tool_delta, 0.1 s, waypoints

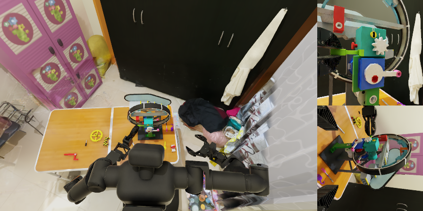R 241 1194 439, -73 26 63, 65 -1 76, 105. L -147 1256 566, 46 2 89, 0 100 -2, 14. Camera 1521, 2 85 52, 100 -2 0

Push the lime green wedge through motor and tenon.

R500500500500500501500 L501499501501500500486
